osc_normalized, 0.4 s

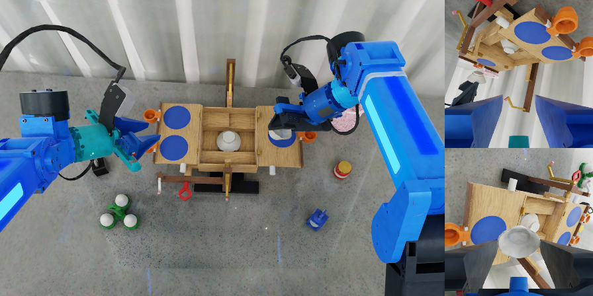R 490 -121 167, 2 54 -84, -23 82 52, 55. L 452 138 210, 46 -71 -54, 74 64 -22, 39. Camera 145 4 802, 42 0 -91, 1 -100 1

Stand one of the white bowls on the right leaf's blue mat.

[0.067, -0.044, -0.136, -0.562, -0.296, 0.218, 0.65, -0.007, 0.118, 0.008, 0.076, 0.060, 0.064, 0.07]
